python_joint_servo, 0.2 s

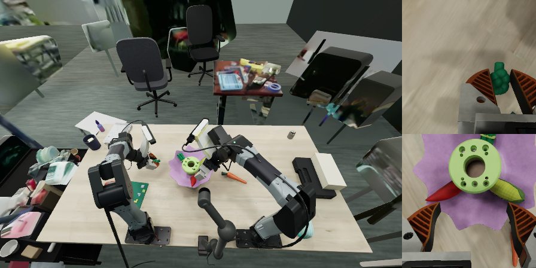R joints 36 85 82 -63 -16 -23, 254 -3 208, 15 47 -87, 89 -44 -8, 102. L joints 21 98 69 -55 31 78, 338 276 95, 28 -44 -85, -86 -51 -1, 31. Camera -130 -7 877, 66 3 -75, 3 -100 -1
right.servo_j([0.624, 1.476, 1.438, -1.098, -0.286, -0.399])
right.gripper.move(0.102)
left.servo_j([0.369, 1.709, 1.210, -0.961, 0.535, 1.367])
left.gripper.move(0.031)

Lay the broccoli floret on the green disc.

right.servo_j([0.505, 1.440, 1.468, -1.205, -0.387, -0.553])
right.gripper.move(0.092)
left.servo_j([0.343, 1.586, 1.237, -1.010, 0.557, 1.228])
left.gripper.move(0.026)
